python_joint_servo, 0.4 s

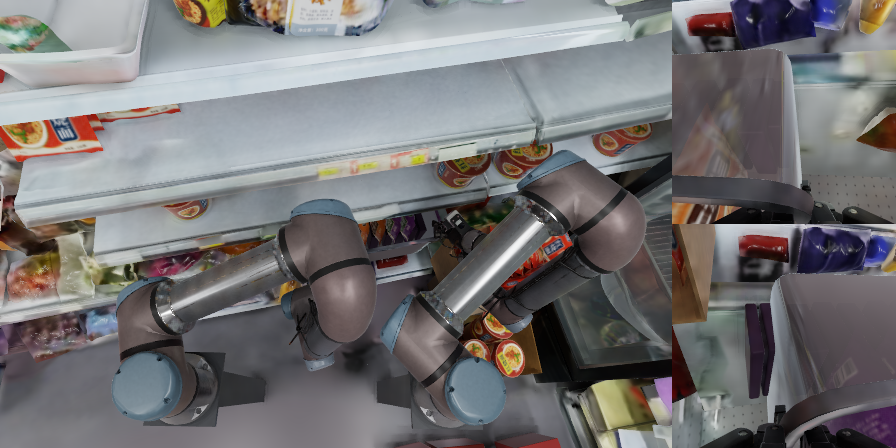R joints 44 -23 128 -207 -44 -55, 532 -394 759, 64 38 -67, -33 92 21, 11. L joints 18 -22 123 -209 -44 -71, 453 -44 756, 75 2 -66, -9 99 -8, 9. Camera -11 -29 1934, 41 -1 -91, 1 -100 2
right.servo_j([0.759, -0.408, 2.237, -3.621, -0.766, -0.959])
right.gripper.move(0.011)
left.servo_j([0.315, -0.391, 2.150, -3.640, -0.774, -1.248])
left.gripper.move(0.009)

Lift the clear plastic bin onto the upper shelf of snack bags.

right.servo_j([0.768, -0.394, 2.224, -3.626, -0.762, -0.950])
right.gripper.move(0.000)
left.servo_j([0.323, -0.380, 2.138, -3.661, -0.780, -1.238])
left.gripper.move(0.000)
